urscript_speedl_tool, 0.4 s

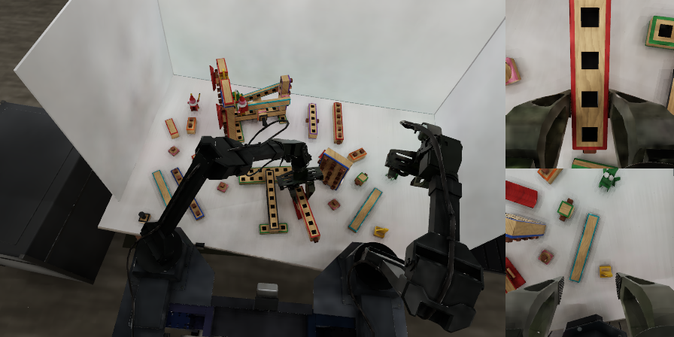R 421 736 393, 6 98 17, 92 1 -38, 55. L 174 943 426, 17 91 -37, -97 10 -22, 31. Camera 996, 1 87 50, 100 -1 0

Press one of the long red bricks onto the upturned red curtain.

speedl(in_tool([0.000, 0.000, -0.001, 0.00, 0.00, 0.00]), a=5) # right
rq_move(45) # right
speedl(in_tool([0.002, -0.001, 0.010, -0.19, -0.17, -0.04]), a=5) # left
rq_move(255) # left
